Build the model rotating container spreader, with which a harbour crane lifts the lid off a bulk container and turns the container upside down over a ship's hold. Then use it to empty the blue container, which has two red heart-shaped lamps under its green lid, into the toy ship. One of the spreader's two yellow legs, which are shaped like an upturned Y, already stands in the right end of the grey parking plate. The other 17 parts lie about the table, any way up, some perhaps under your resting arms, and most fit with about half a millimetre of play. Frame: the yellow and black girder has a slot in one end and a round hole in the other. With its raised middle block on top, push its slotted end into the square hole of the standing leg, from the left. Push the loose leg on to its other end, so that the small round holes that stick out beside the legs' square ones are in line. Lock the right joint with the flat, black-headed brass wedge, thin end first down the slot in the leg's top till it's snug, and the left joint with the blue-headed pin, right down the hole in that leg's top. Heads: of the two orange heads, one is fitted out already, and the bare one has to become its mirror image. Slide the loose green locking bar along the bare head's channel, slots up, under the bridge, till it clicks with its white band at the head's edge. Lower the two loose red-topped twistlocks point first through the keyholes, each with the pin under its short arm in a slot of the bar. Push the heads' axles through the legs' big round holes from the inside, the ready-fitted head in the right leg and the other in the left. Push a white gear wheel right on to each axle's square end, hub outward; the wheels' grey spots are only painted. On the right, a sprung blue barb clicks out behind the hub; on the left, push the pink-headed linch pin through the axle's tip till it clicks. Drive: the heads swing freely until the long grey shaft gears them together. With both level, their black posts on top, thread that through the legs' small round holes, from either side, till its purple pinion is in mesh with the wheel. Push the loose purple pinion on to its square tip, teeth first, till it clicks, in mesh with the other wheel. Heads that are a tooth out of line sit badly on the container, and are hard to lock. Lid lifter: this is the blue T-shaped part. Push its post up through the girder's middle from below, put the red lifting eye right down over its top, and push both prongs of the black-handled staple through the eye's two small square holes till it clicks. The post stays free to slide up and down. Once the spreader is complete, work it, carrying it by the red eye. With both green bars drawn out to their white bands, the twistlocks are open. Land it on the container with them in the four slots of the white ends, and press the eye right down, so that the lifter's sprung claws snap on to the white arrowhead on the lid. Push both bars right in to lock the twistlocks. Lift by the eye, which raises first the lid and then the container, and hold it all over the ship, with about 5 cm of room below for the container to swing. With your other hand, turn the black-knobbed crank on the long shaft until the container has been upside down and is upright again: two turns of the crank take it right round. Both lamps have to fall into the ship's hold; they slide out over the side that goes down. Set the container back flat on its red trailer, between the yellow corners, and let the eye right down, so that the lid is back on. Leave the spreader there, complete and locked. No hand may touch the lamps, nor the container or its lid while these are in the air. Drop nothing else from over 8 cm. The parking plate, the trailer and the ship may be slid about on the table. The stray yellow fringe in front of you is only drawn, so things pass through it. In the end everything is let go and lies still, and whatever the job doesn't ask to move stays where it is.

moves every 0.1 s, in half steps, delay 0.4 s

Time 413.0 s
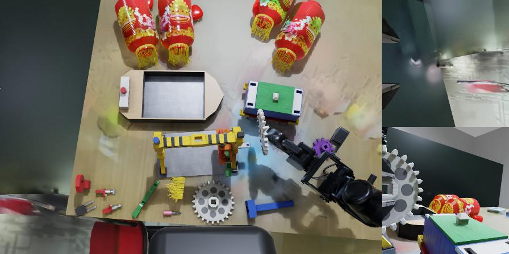C577 R546752308423504563509599505030e619682230 L349711312458590485484477404055e376627241

R499530486497502505490 L479496478498496502500
R497530486497500505490 L479496478
R499530486497500505490 L479498478498496502500
R498526488497502505490 L482498481
R496522489 L486498480498496500500
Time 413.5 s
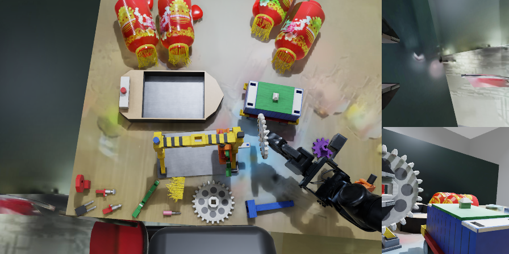C577 R547757307424502565506600504030e616685230 L345710308457589483487476404055e374628238

R494520491 L485498476
R495518493 L483500475498496502500
R494518491498500502490 L483502475e495502483
R494518489 L483500477498496500500e495500483
R494520489 L483498475
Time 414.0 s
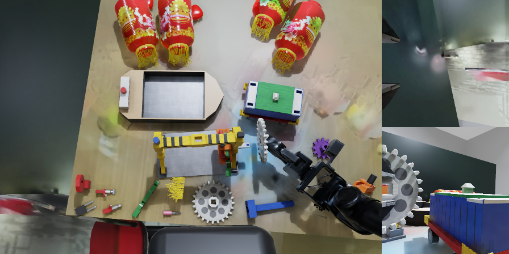C577 R548763305425500566503600503030e613689230 L339709302455587480491474404055e372630233

R494520491498500502490 L483500477498496502500
R494518491 L488502480
R492512491 L490500482500496500500
R491508494 L492502481e500490492
R491506494 L493504483500498500500e502480498
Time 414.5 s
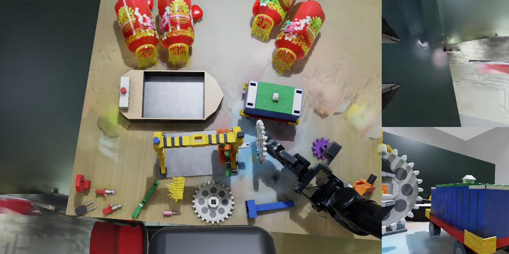C577 R547766304425500566502600503030e610692231 L335709296454586477494472404055e370632228

R491506494 L491498483
R493506493 L493502485498498500500
R493506493 L493500487
R493506493 L494500489498498500500
R493506493 L496500491
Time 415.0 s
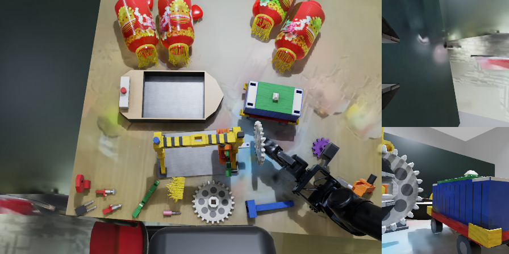C577 R546768304425499567501600502030e609693231 L332709291454586476497471404055e370631225

R493506493 L496502491
R495506493 L496502491
R495506493 L497500493500498500500
R495506493 L499500494
R493506493 L499500494e503488504
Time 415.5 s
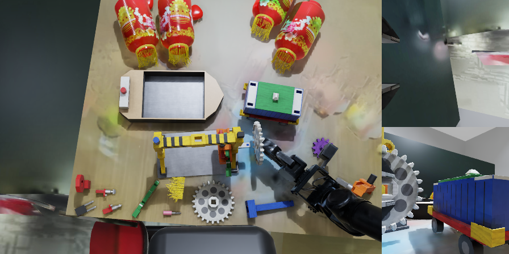C577 R546768304425499567501600502030e609694231 L331709288454585474498470405055e370630224

R495506495 L497500494e503488504
R495506495 L495500493
R495504493 L498504492498498500500
R493504493 L499500494
R493504493 L499500494
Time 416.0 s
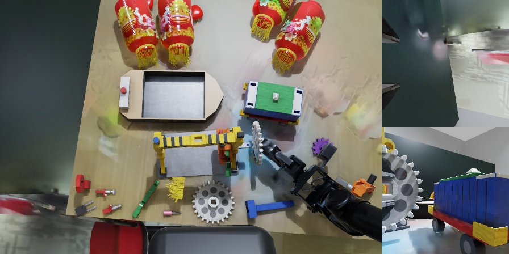C577 R545768304425499567501600502030e608694231 L330710287455585474499470405055e370629224

R495506493 L499502494
R495506493 L497502496
R495504493 L497500494
R495504493 L497500494
R495504493 L499500496498498500500
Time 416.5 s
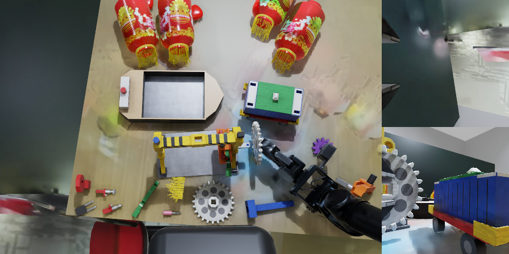C577 R545769304425499567501600502030e608694231 L329710285454585473500469405055e370627223

R495504493
R495504495
R495504495
R497502494
R497502496
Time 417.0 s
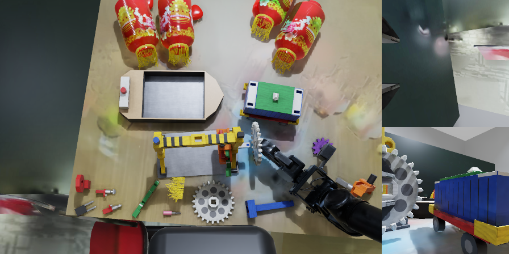C577 R545769304425499567501600502030e608695231 L328710284454584472500469405055e370627223

R497504496
R499502496
R497502496
R497502496
R499502496
R499502496
R497502496
R497502496
R499502496
R499502496 L490506471498498500500
R499502496 L481514445496494501500
R497502496 L476514429492492502500
R497502496 L485508454494494501500
L500518457495496497500
L511532449495496495500
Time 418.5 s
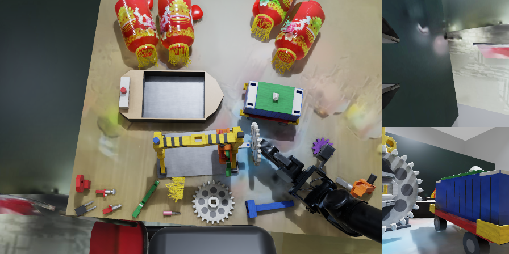C577 R544769303425499567501600502030e608695231 L328711282455584471501468405055e370626223

L512538435491496496500
L508524460493498497500
L513526463495498497500
L520536455495498495500
L525544442491498494500
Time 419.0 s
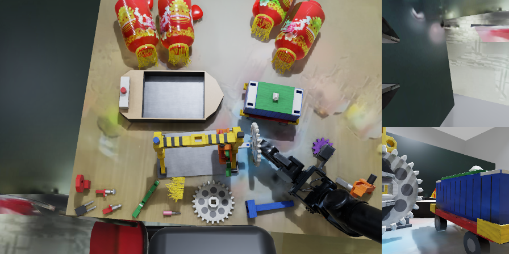C577 R544769303425499566501600502030e608695231 L326716269458583465506464407055e371622220

L529544448493498493500
L536548454493500493500
L540548456493500493500
L548550464494502491500
L553550469494502491500
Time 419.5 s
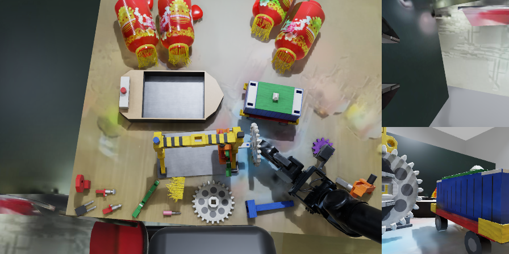C577 R544769303425499566501600502030e608695231 L331726256462583459506458410055e371622219

L556550473494504489500
L559548480496506489500
L560546486496506491500
L563546488496506491500
L539528492497504493500
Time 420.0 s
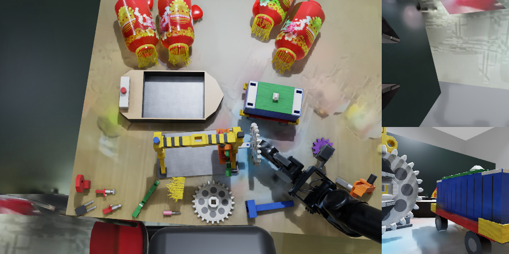C577 R544769303425499566501600502030e608695231 L342737247467583455502453412055e370625219

L540524498499504494500
L553530502499506494500
L571540498498508488500
L545526499498506492500
L542522504499506494500
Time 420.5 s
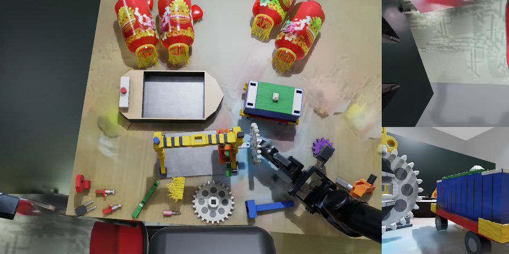C577 R544769303425499566501600502030e608695231 L354747245470584454495450413055e369632219

L554526508501508494500
L573534508500508490500
L547522503498504492500
L546520507501506494500
L556522514501510494500
